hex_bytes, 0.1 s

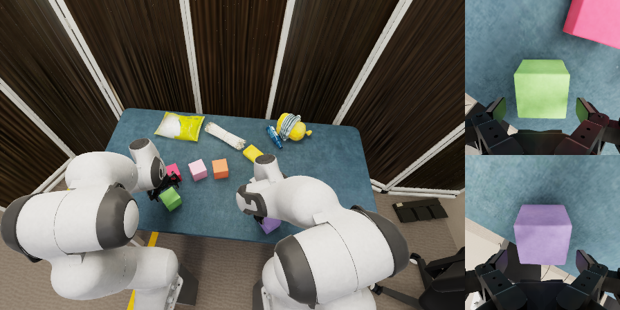R 173 1007 339, 17 94 -30, 85 1 52, 85. L -276 1007 442, 11 98 -13, 76 0 65, 85. Camera 1099, 1 84 54, 100 -1 0

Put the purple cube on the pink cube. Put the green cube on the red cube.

82280F8417FC8007E60007FA81A85E804801815005
